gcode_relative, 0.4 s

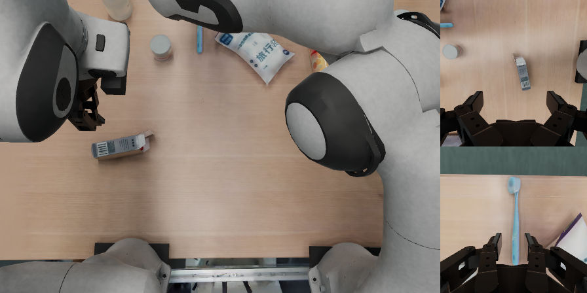R 628 114 81, 0 -1 -100, 3 -100 1, 32. L 323 248 311, -1 1 -100, -100 1 1, 85. Camera 124 38 905, 19 1 -98, 2 -100 -1

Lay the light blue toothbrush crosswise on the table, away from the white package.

T1 G91 G1 X10.2 Y-5.5 Z-0.8 A0.4 B0.5 C-0.5 S32.5
